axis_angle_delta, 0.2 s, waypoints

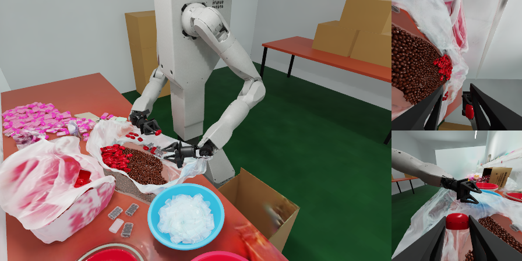R 312 186 223, -23 97 6, 97 23 -1, 39. L 354 359 200, 79 -59 -17, 7 -18 98, 47. Base. Camera 720 1208 967, -45 -69 -56, -84 55 0

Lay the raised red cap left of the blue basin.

right position: -0.4 4.1 1.8; rotation: 0.94 -0.01 0.35 8.6; gripper: 2.9
left position: -10.5 -8.3 2.1; rotation: -0.94 -0.33 -0.06 29.7; gripper: 4.6
base: 0.0 0.0 0.1
